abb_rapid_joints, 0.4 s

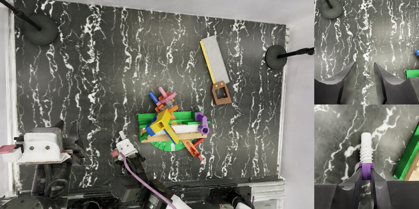R joints 68 127 95 -22 27 32, 254 168 34, 61 31 -73, 46 -89 1, 11. L joints 0 75 81 -36 -1 0, 383 304 299, 86 0 -50, 0 -100 0, 27. Camera 458 179 723, -6 -18 -98, 2 -98 18
T_ROB_R: MoveAbsJ [67.8,127.3,94.9,-22.2,26.8,31.9], vmax, fine, tool0;
T_ROB_R: g_MoveTo 10.6;
T_ROB_L: MoveAbsJ [-0.3,75.1,80.8,-36.0,-0.8,0.2], vmax, fine, tool0;
T_ROB_L: g_MoveTo 27.1;

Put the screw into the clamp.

T_ROB_R: MoveAbsJ [71.8,113.8,94.0,-37.6,33.7,23.2], vmax, fine, tool0;
T_ROB_R: g_MoveTo 0.0;
T_ROB_L: MoveAbsJ [-0.5,75.0,80.9,-36.0,-1.3,0.0], vmax, fine, tool0;
T_ROB_L: g_MoveTo 28.3;
